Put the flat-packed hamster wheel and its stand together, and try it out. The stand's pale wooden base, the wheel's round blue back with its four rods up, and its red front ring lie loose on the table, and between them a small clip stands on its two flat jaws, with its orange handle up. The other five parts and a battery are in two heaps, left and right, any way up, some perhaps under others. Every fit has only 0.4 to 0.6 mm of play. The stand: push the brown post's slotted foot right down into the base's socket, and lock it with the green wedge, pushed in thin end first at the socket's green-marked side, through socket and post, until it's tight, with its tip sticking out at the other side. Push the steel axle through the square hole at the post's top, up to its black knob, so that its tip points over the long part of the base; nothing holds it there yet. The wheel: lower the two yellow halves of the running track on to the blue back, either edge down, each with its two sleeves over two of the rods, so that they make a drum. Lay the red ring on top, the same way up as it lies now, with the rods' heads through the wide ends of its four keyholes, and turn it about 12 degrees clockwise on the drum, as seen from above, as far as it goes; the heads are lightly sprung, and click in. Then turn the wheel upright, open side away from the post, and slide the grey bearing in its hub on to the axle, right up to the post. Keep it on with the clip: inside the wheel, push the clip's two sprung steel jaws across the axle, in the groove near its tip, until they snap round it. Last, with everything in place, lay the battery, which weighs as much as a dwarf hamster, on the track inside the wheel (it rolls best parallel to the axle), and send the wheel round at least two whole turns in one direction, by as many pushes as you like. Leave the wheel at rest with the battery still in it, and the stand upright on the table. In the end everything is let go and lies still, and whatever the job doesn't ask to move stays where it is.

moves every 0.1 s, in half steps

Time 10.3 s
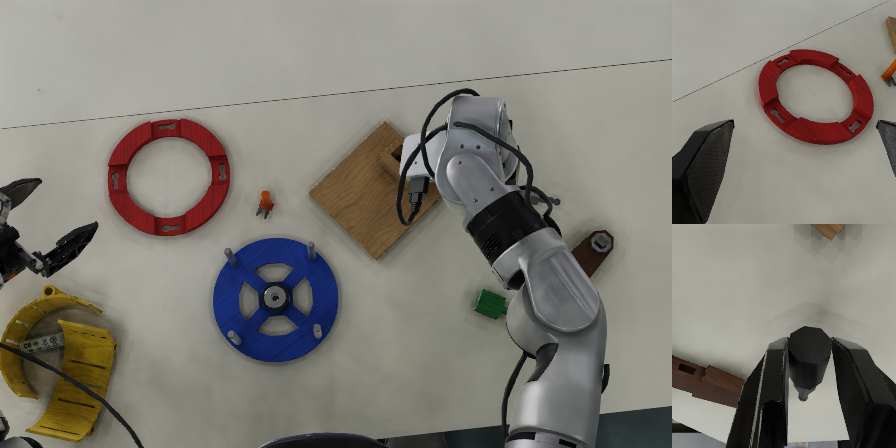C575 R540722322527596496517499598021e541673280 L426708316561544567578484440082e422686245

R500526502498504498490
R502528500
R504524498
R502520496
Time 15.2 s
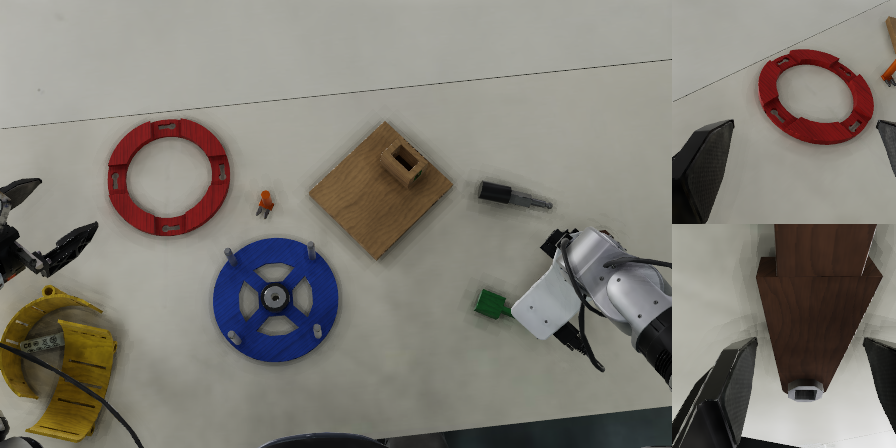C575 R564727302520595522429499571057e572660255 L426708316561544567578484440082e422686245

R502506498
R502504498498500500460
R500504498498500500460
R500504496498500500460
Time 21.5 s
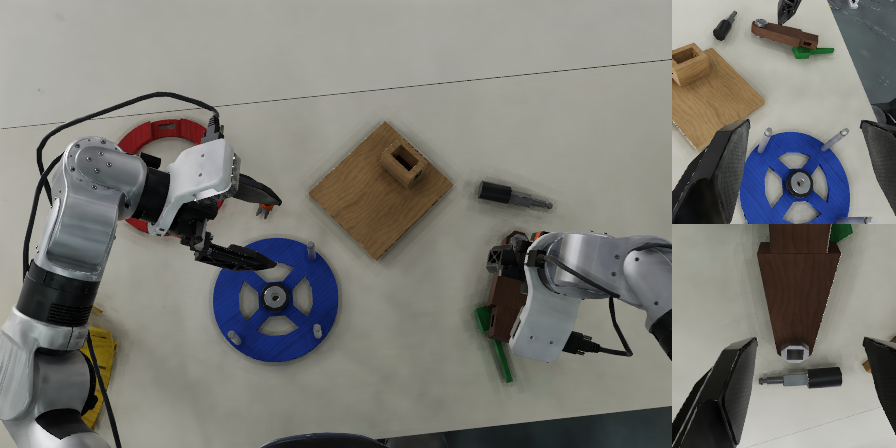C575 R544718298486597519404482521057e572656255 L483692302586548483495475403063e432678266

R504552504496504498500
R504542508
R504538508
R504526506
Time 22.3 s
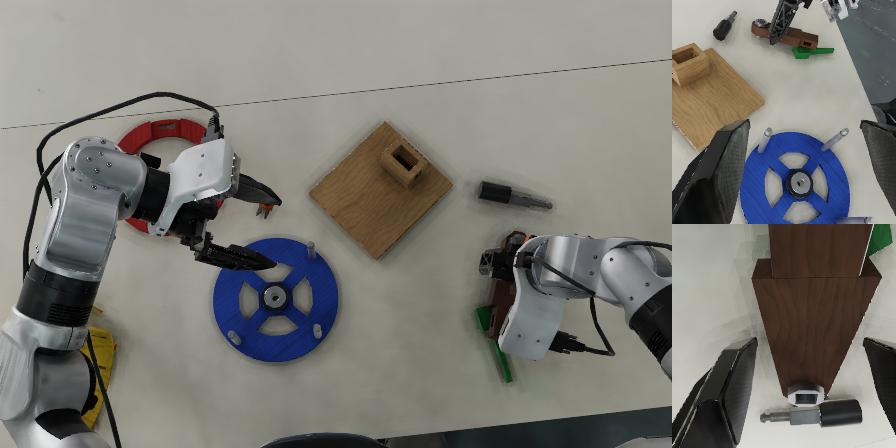C575 R543726299487598518404483523050e571659258 L483692302586548483495475403063e432678266

R502502500500500498460
R502502500500500498460
R502502500500500498465
R502502500500500498465
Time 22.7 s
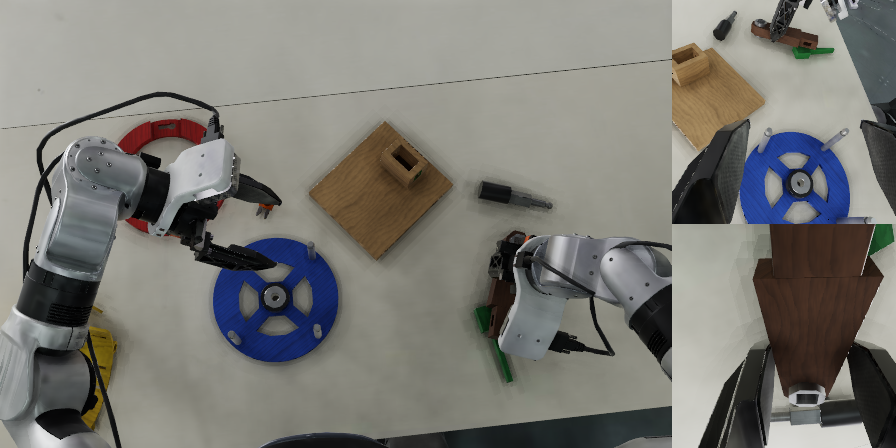C575 R543726299487598518404483523035e571659258 L483692302586548483495475403063e432678266

R502502500500500498465
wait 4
R498476500502498500490 L502496502
R496448500504496502490 L504492504
R470436502519486517490 L502494502
R442440504532474530490
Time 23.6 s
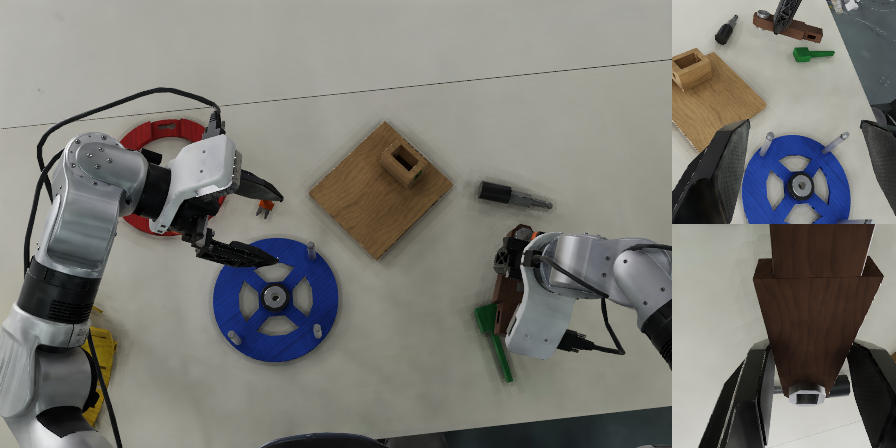C575 R542720300483596523404479519035e572656255 L483691303586548484495475403063e432677266

R429450508542468535490 Le488480497
R429454510546466535490 Le486478497
R427456510546466537490 L502502496
R429456510546464537490 L502504498
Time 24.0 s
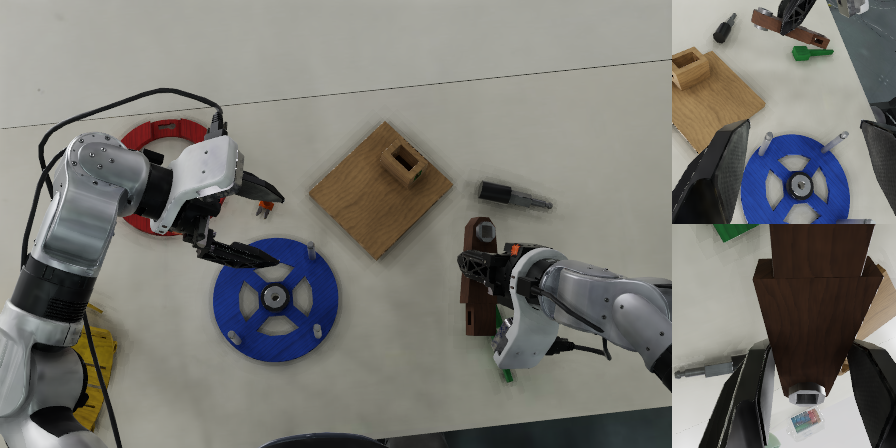C575 R531713300457581540410457492035e574654249 L484691303586548483495475403063e431675266

R429454510548466535490
R433454510548468535490
R431452508548466535490 Le492482498
R433454508548466535490 Le492480500
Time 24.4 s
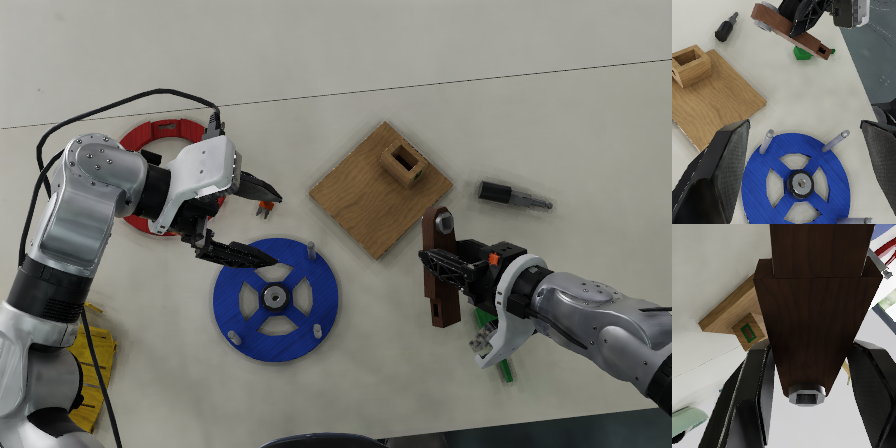C575 R519706302434557548425445462035e574656248 L483692303586549484496475403063e431674266

R434456504546466535490
R436456502546468535490
R438454504546468535490
R440454504548468535490
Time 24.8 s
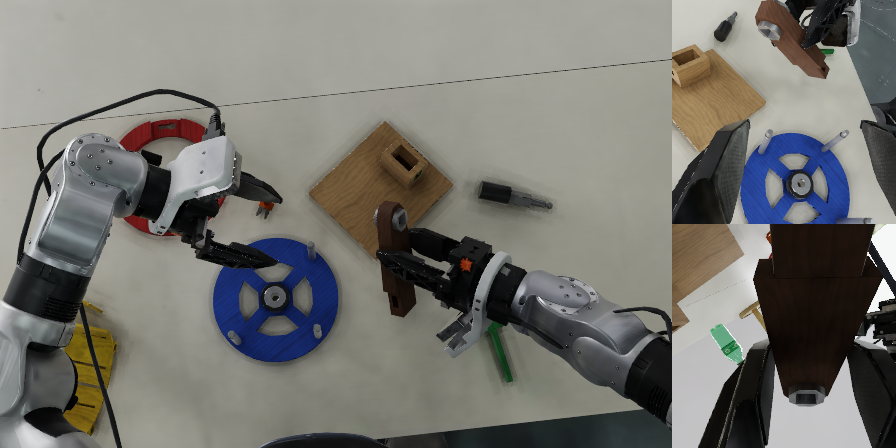C575 R507700302414528544448445435035e573663253 L483692303586548483495475403063e430672266

R442456504548468535490e486564527
R446456503546470535490e480568527 Le494482500
R445450507550470535490 Le494482500
R445444509552470533490
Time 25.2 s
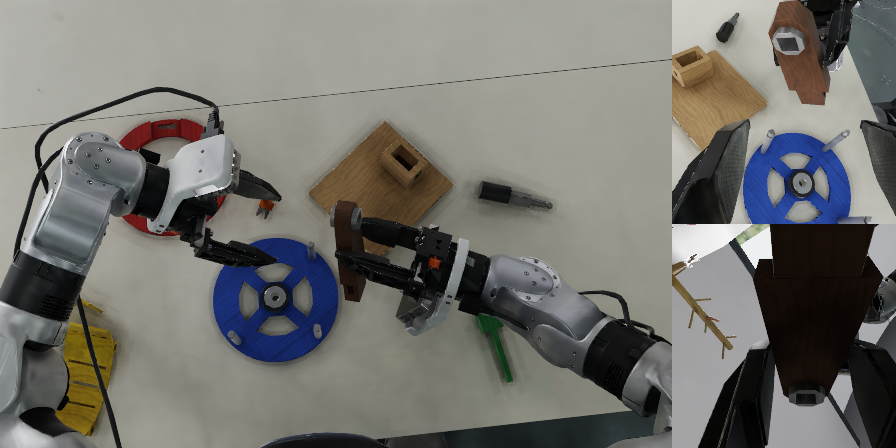C575 R495694301404498529475455414035e569675258 L483691303586549484495475403063e429670266

R453456507544474529490
R461460508540478527490
R474466506531484520490
R482472505523490513490
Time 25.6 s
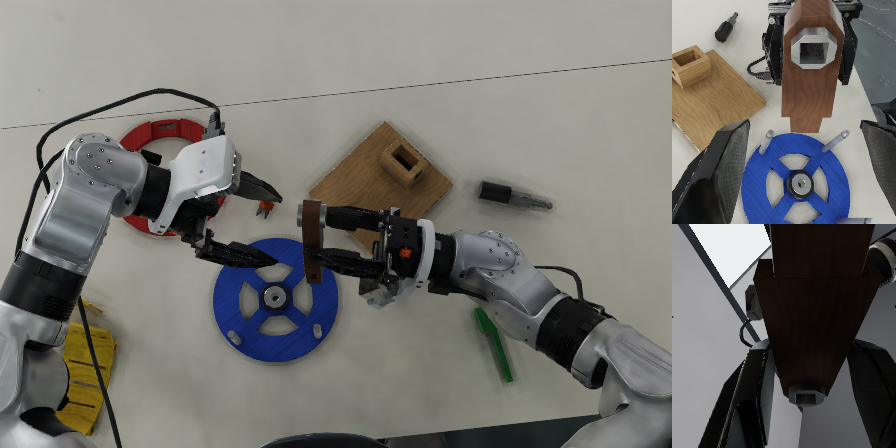C575 R488690302403480514493471405035e562682264 L483692303586548483496475403063e429670266

R494480504516496507490
R498482502510498505490
R500484502506498504490
R498486500
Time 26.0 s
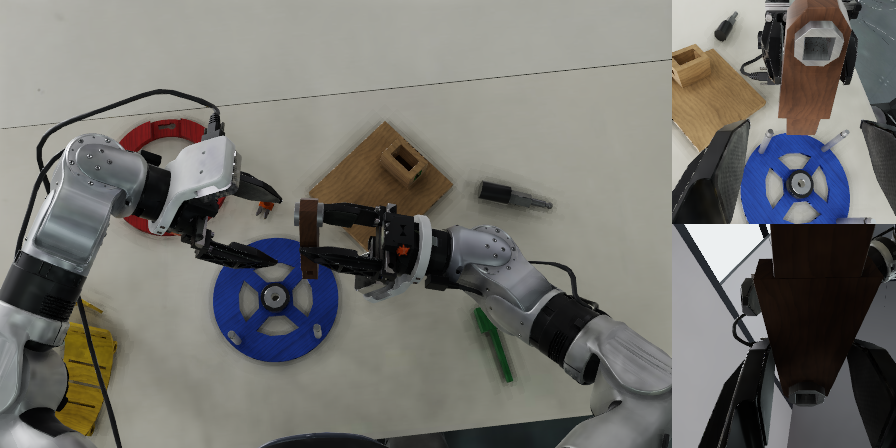C575 R487690302403478512494474404035e561683265 L483692303586548483496475403063e429670266

R500486502
R500484500
R500488500
R500492500
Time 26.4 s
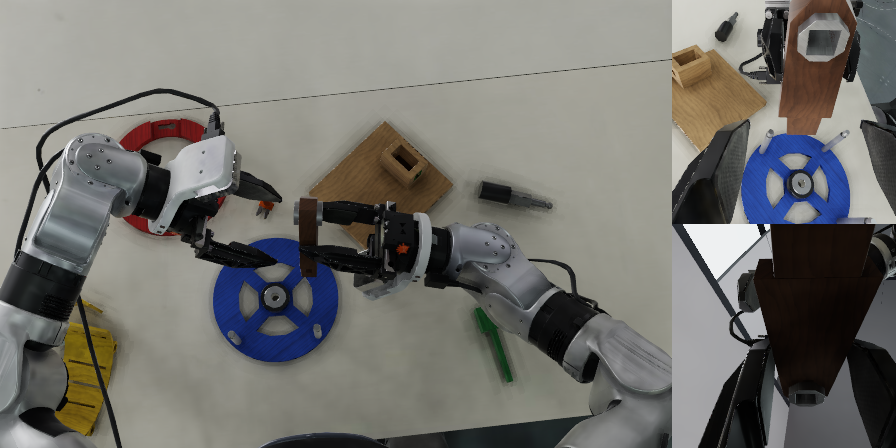C575 R487688302403476511495475403035e560683265 L483692303586548484496475403063e429670266

R500494500
hold
hold
hold
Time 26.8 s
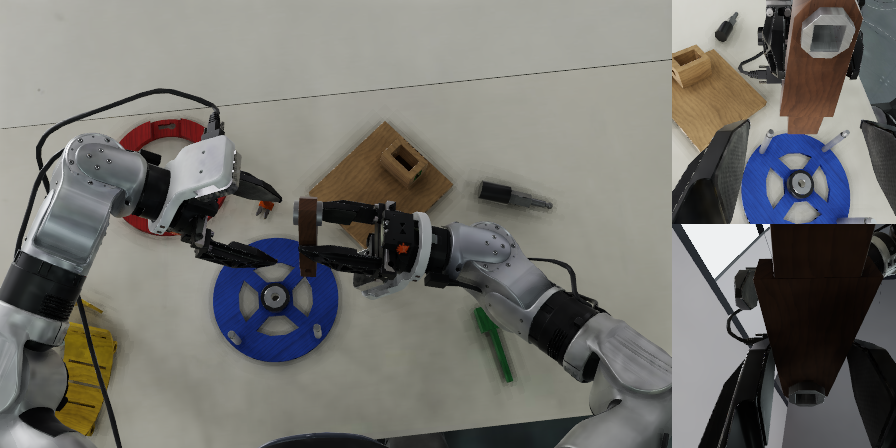C575 R487688302403476510496476403035e560683265 L483692303586548484496475403063e429670266

hold
L520508493502500502500
L541518486504500504500
L547522483
L541524484
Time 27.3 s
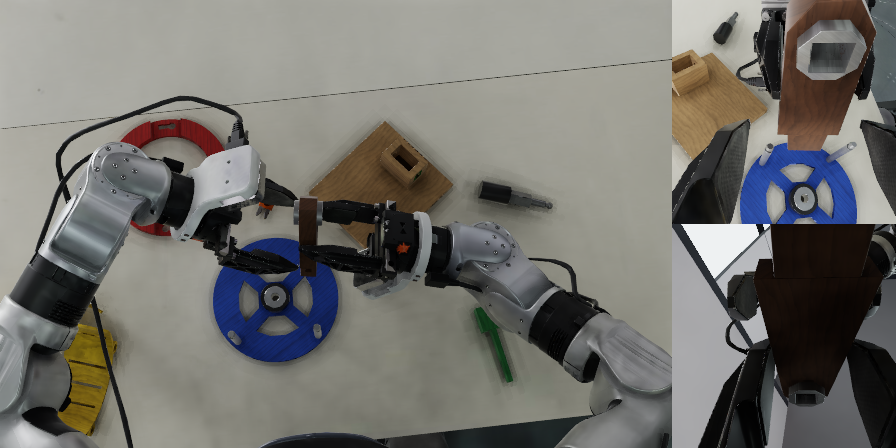C575 R487688302403476510496476403035e560683265 L489694302585551485497478403063e430671266

L527518490
L516512493
L508508494
L506506494
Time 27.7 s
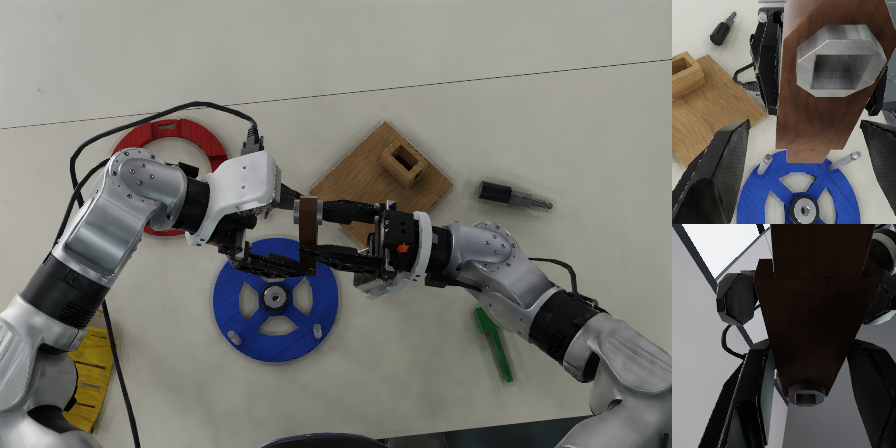C575 R487688302403476510496476403035e560683265 L491695301585551486497478403063e431672266

L504504494498502500460
L504504494498502500460
L504504494498502500460
L502504496498502500462
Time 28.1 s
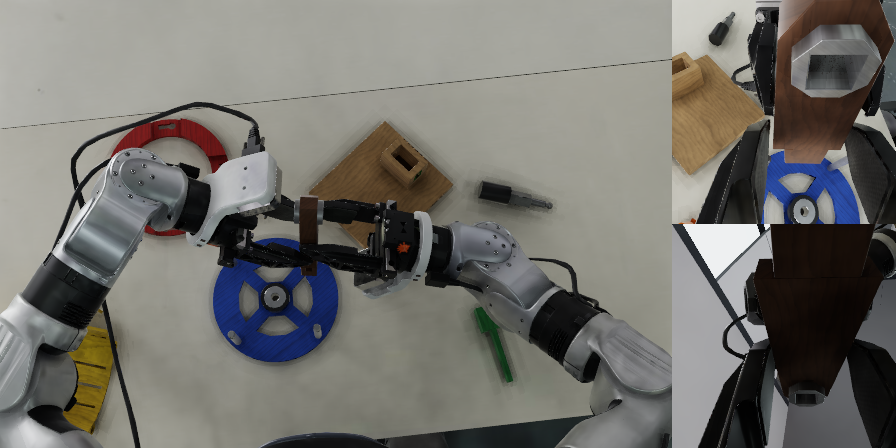C575 R487688302403476511495476403035e560683265 L491695301585551485496477403039e431672266

L502504496498502500462
L502504496498502500462
L502504496
L502504496
L502502498
hold
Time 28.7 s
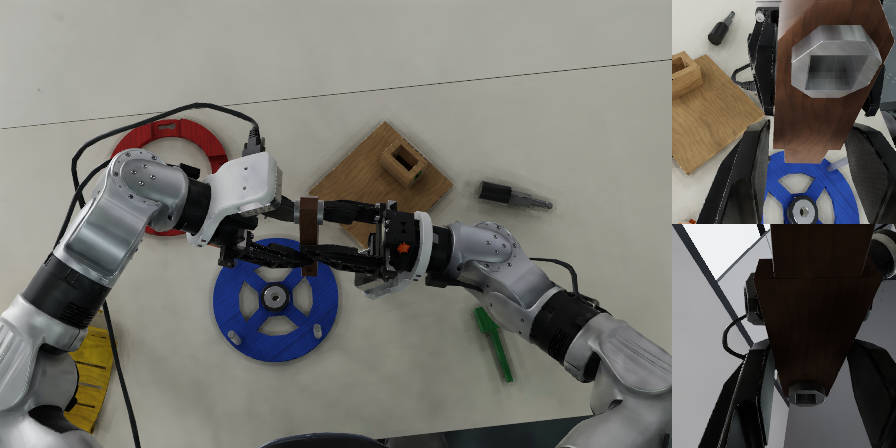C575 R487688302403477511495475403035e561683265 L491696301585551485496477403039e431672267

R500500500500500500518
R500498500500500500518
R498498500500500500514
R500504500 L496496506
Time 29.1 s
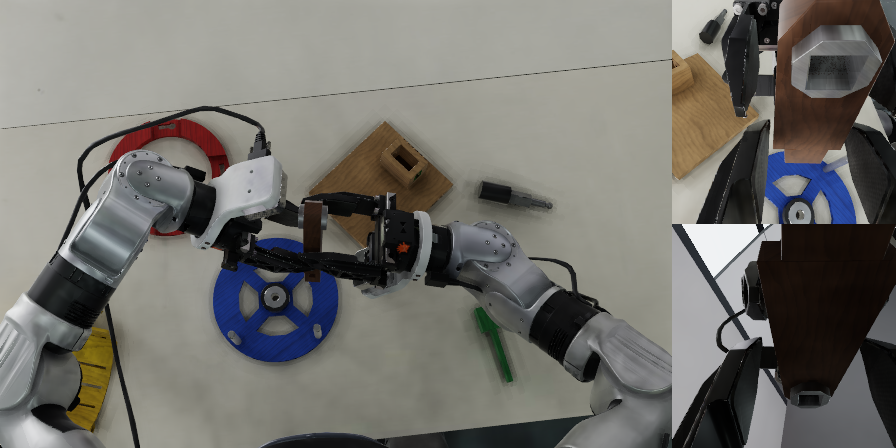C575 R487687302404476510496476403051e560683265 L492696300585550482494475403039e431673267

R500506502 L496496506
R500506500 L496496506
R502504500 L498496504
R502504502 L498496502
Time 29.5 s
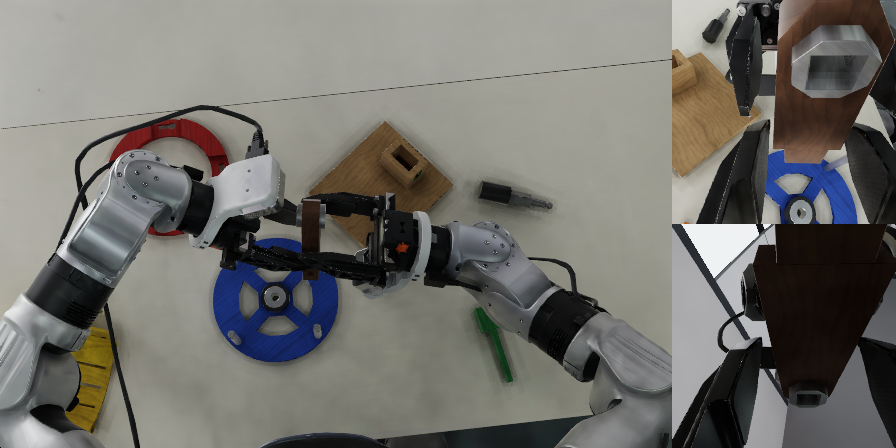C575 R487687302403476510496476403051e560683265 L492696300585551483495476403039e431673267

hold
hold
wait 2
R532508500496500504500
R564516500490500505500
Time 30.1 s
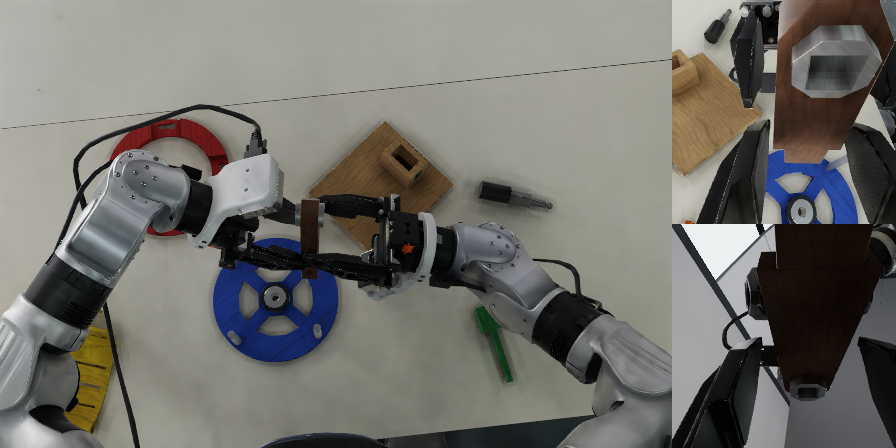C575 R490689302404476511496473404051e561683264 L491696300585551484496476403039e431673267

R565510518471502516500
R544498533456502527500
R528496540446500533500
R524498542442500535500
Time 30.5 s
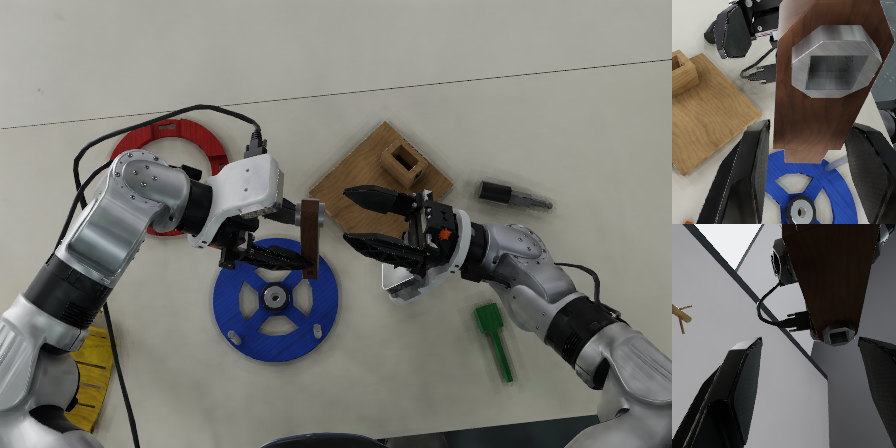C575 R498689307408466519501450414051e562684263 L491696300585551484496476403039e431673267

R522498541442500533500
R522498539442502535500
R524498536442500535500
R524498532442500535500
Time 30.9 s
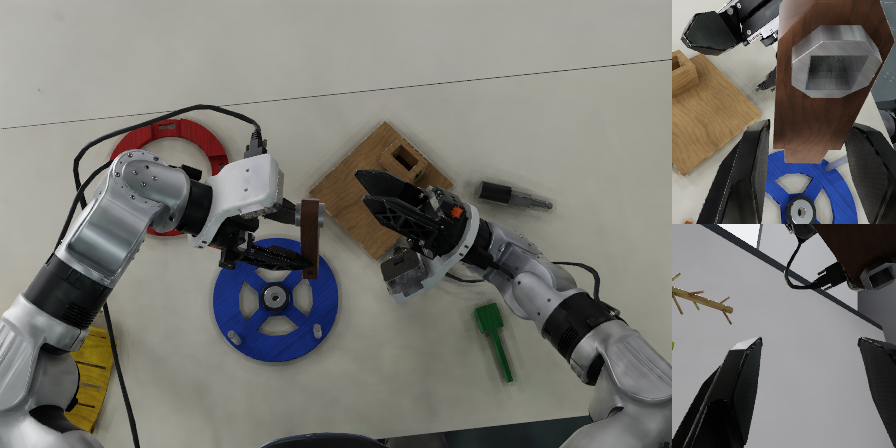C575 R502689314416458534512424436051e561685263 L491696300585551484496476403039e431673267

R526504528442500535500
R526508526442502535500
R531510524442502533500
R531510520442500533500
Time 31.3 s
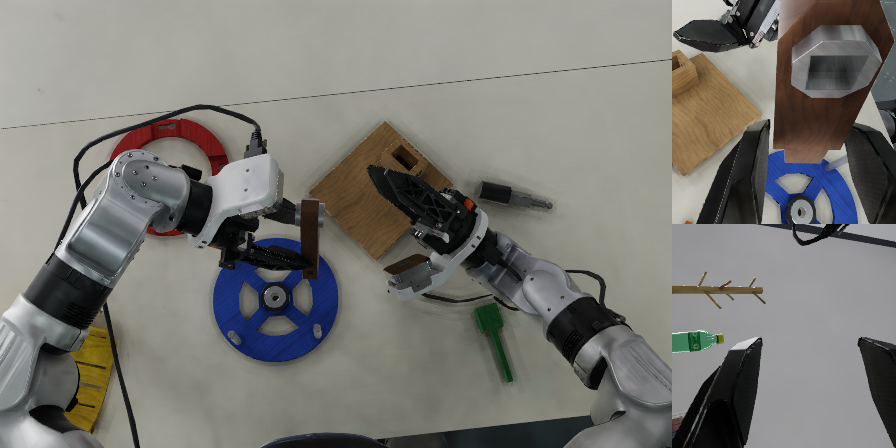C575 R506690318425457550528411465051e562685262 L491696300585551484496476403039e431673267

R533512518442500533500
R531512514442500535500
R533514512442500535500 L522490527506480506490
R532514508442500535500e516506473 L545480553513462513490
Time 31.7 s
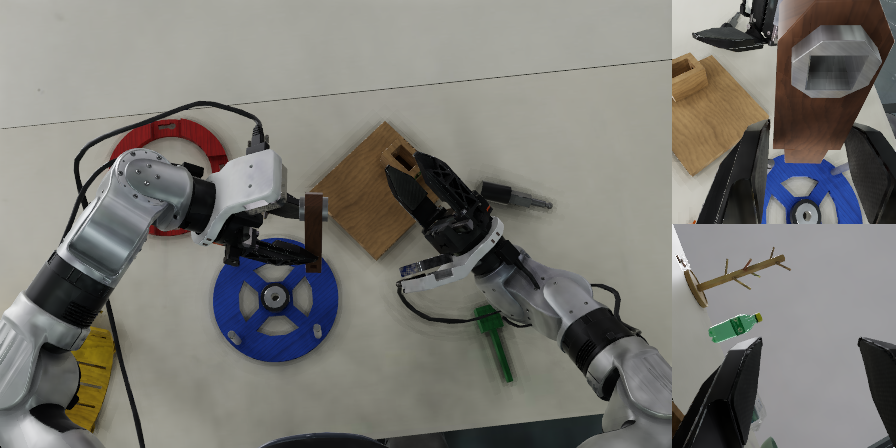C575 R512694321433464565545411497051e564685259 L493695303584553491503479402039e432672268

R532514506442500535500e518504471 L560482566515452517490
R532510504444500535500 L560492568515450519490
R530510502446500535500 L556506570515448519490
R528518498444500537500 L554514571515448519490
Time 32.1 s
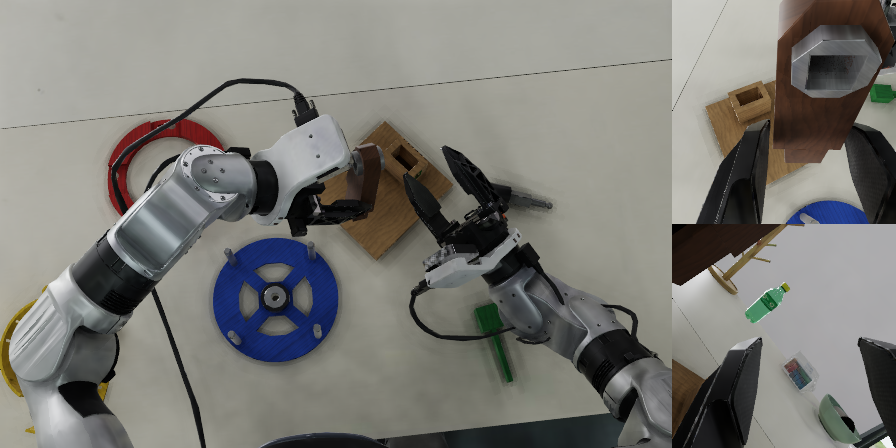C575 R518697322440476577562425525051e567684254 L505693315576561521532492406039e441671273

R529522492442500537500 L552528573515448521490
R527526488440500534500 L547536577517446521490
R527530482440500534500 L534538566515454519490
R525534480442500535500 L521536557513462517490
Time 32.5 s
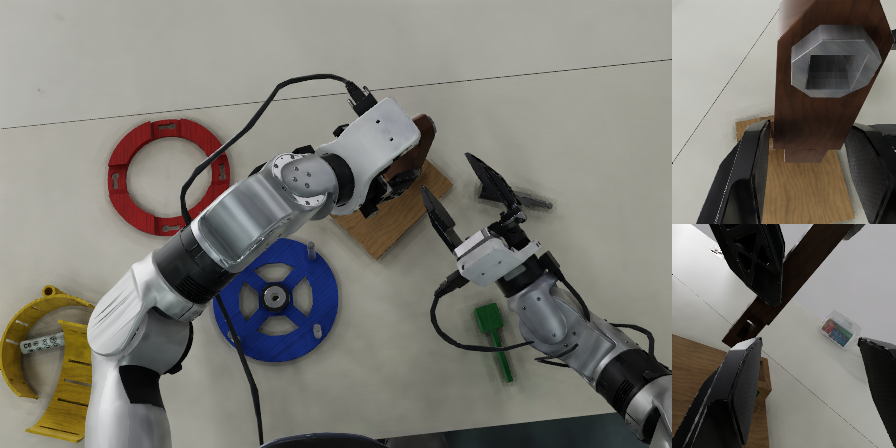C575 R524701320444493583575452546051e571680250 L515699326561566545557503418039e455673276

R528538476442500535500 L515532549513468515490
R526536474442500535500 L519532545513470513490
R524532473446500531500 L510520531509482511490
R519530477452500529500 L501508518506490506490
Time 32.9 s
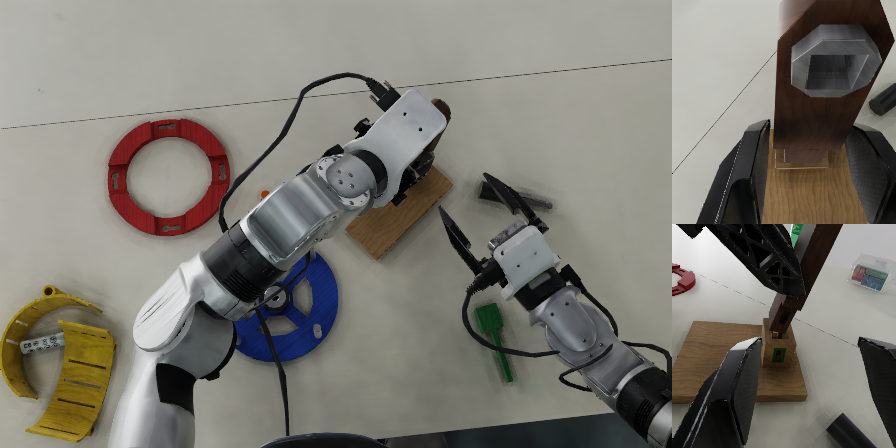C575 R529706317445510583581484556051e574676247 L518704332550566555568510427039e463675276

R515526481463500520500e507490480 L496500508506498504490
R513522485473500514500e505494484 L502500502504500504490
R506506492488500507500
R502498498
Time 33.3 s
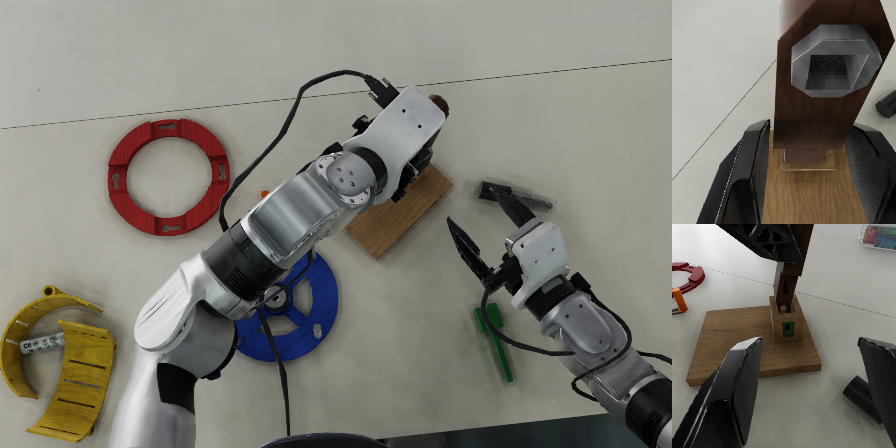C575 R531709315444517581582500557051e575675245 L518703333549566557568511428039e463674276

hold
hold
hold
hold
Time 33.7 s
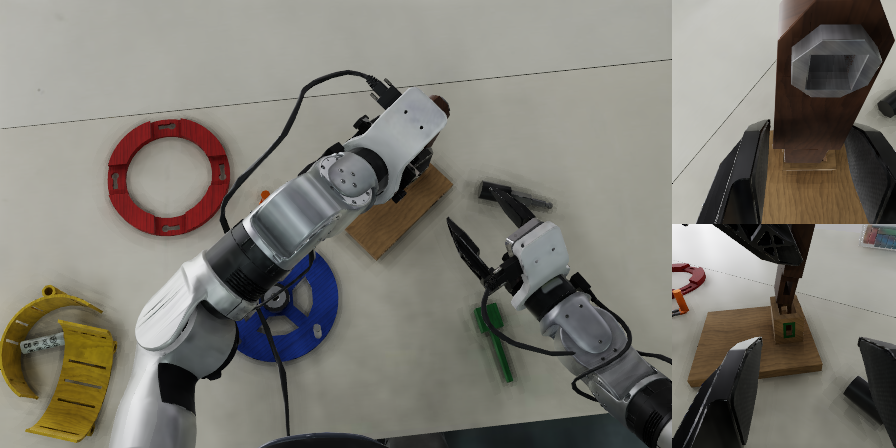C575 R531709314444517581582500557051e575675245 L518704333548566557568512428039e463674276

hold
hold
L502504498502500502490
L504508496504500502490
L502512496
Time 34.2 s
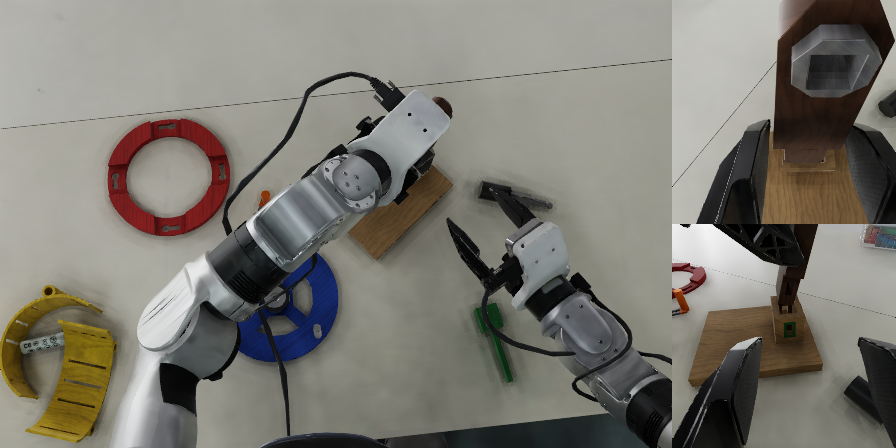C575 R531709314444517581582500557051e575675245 L518704332548566558568515428039e464675276

L500518498
L500512500
L500508500
L498506500
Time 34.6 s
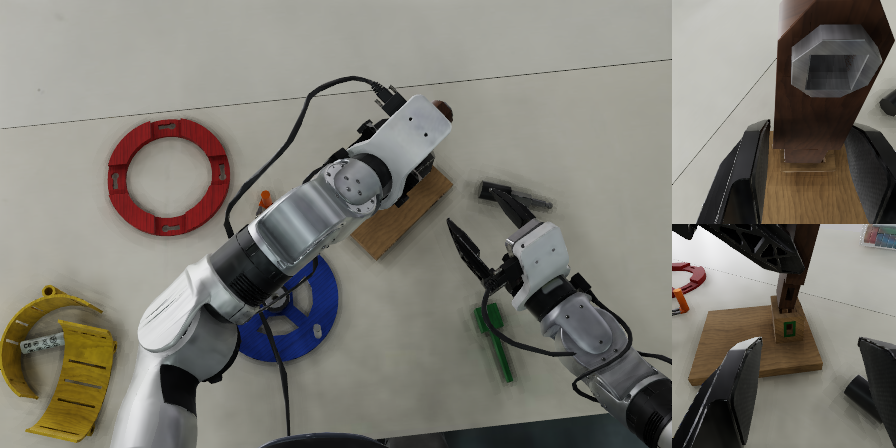C575 R531709314444517581582500557051e575675245 L518705332548566558567515428039e464676276

L498506500
L498506500
L498506500
L498504500
L498504500
hold
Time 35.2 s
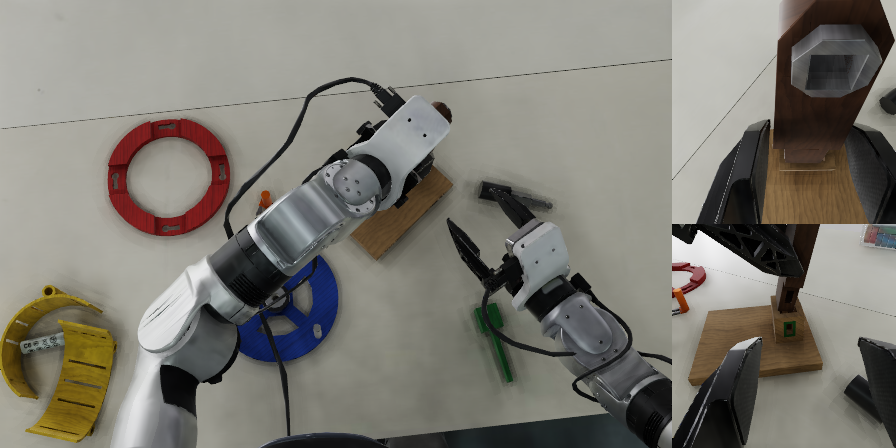C575 R531709314444517581582500557051e575675245 L518706332548566558568515428039e464676276

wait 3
L504500498
L510500499502500502490
L512500497
L514500497
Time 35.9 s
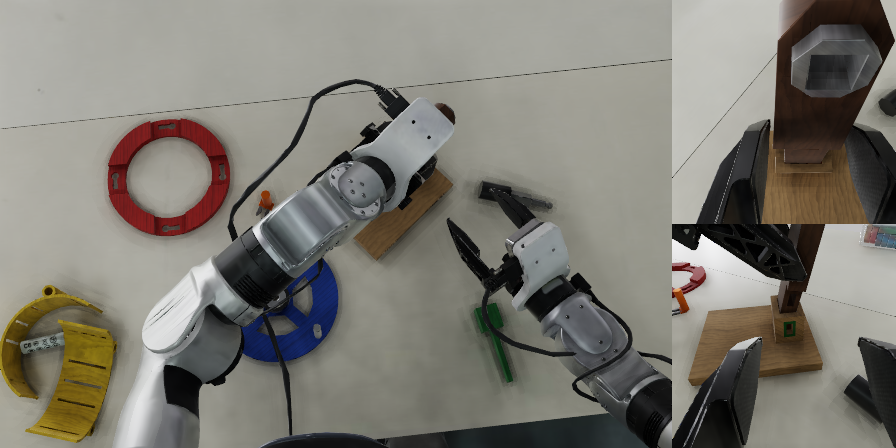C575 R531709314444517581582500557051e575675245 L519706332547566559568515428039e464676276

L510496499
L508496500
L508496496
L506496498
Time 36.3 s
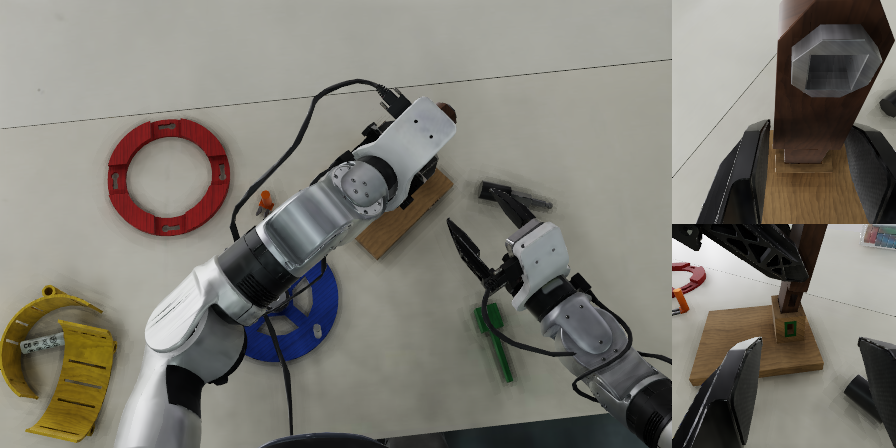C575 R531709314444517581582500557051e575675245 L519706332546566559568516429039e465676276

L506496498
L506496498
L506496498
L506496498
L504496498
L504496498
L504496498
L502496500
L502498500
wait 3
L498502502496500496490
L496504502492500494490
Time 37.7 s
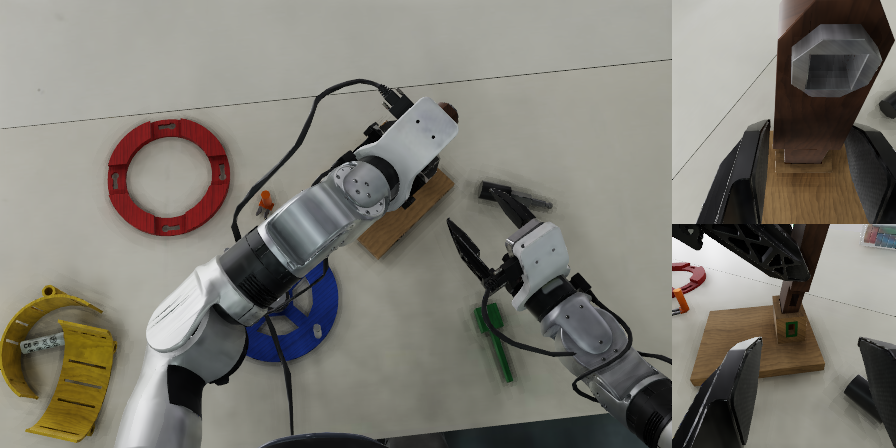C575 R531709314444517581582500557051e575675245 L520706332547566559568516428039e465676276

L496506502491498489490
L490510503487496489490
L490510505487496489490
L490512505485496489490
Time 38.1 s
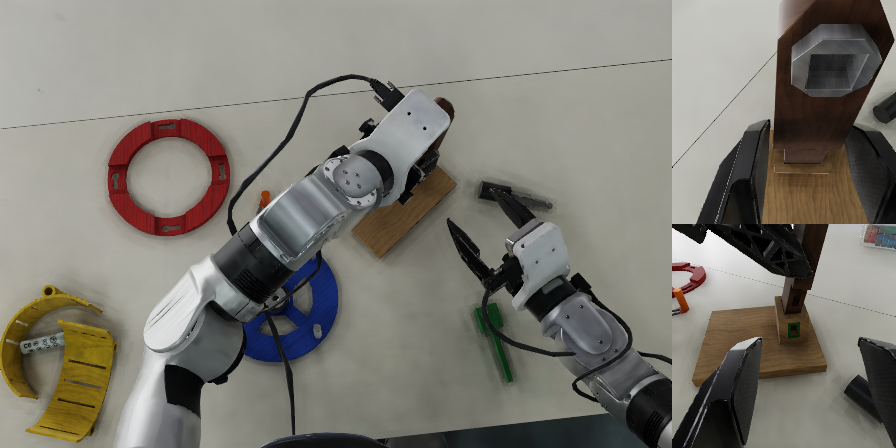C575 R531709314444517581582500557051e575675245 L520706333551566556569507428039e464676276

L488510501493498490490
L486510499501498488490
L486508497507500488490
L486508497509500491490
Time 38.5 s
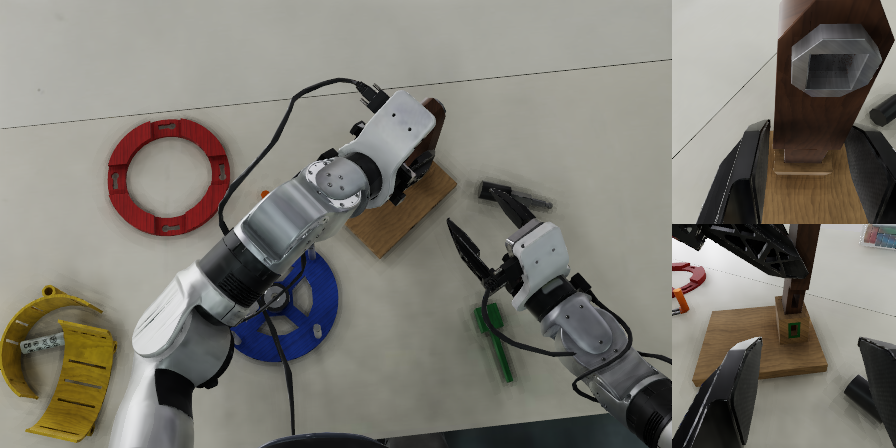C575 R531709314444517581582500557051e575675245 L519707333556561556569502428039e461679275

L488508495508502493490
L488510495508502493490
L486510497508502493490
L486512497508502494490
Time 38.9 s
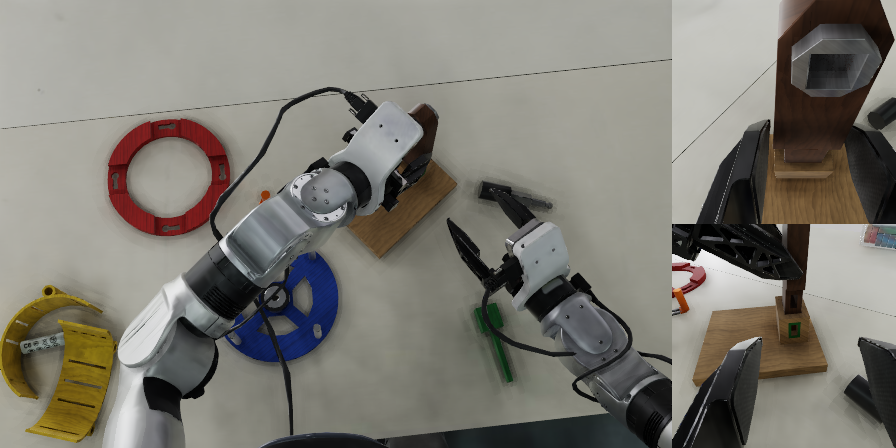C575 R531709314444517581582500557051e575675245 L518706332561553559568502427039e457683273

L486512497506502494490
L484514497506502494490
L486514497502498498490
L488516499500492504490
